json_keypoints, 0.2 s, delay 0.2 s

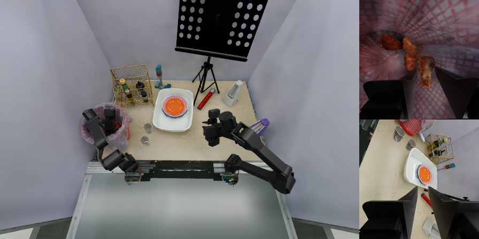R 179 -120 263, 55 57 -61, 72 6 69, 21. L 267 442 109, 55 -6 -83, 82 -10 56, 33. Camera -166 13 950, 48 0 -88, 0 -100 0
{"right": {"points": [113.0, -188.7, 336.5, 163.7, -121.2, 248.6, 193.5, -118.9, 277.4]}, "left": {"points": [200.8, 448.3, 208.5, 289.2, 438.9, 123.6, 245.5, 444.3, 94.1]}}

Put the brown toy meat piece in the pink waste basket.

{"right": {"points": [113.0, -188.7, 336.5, 163.7, -121.3, 248.8, 193.4, -118.9, 277.4]}, "left": {"points": [201.4, 448.4, 172.9, 276.7, 440.9, 79.2, 259.9, 442.8, 67.8]}}
